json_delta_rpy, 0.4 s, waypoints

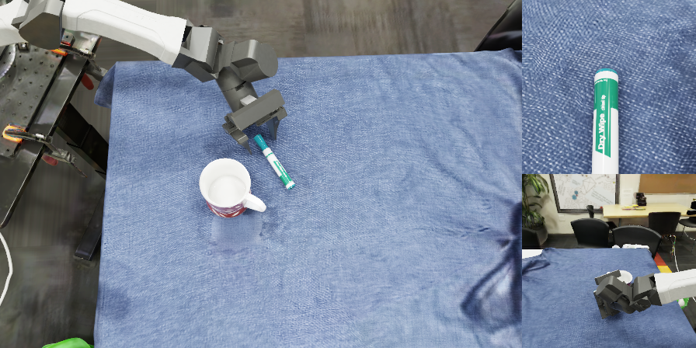R 624 23 14, 60 -47 -65, -64 -77 -4, 56. Camera 732 -307 905, -9 28 -95, 95 30 0

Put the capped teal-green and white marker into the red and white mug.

{"arm": {"position": {"x": 3.2, "y": -1.1, "z": 3.2}, "rotation": {"roll": -0.4, "pitch": -0.6, "yaw": -0.2}}}
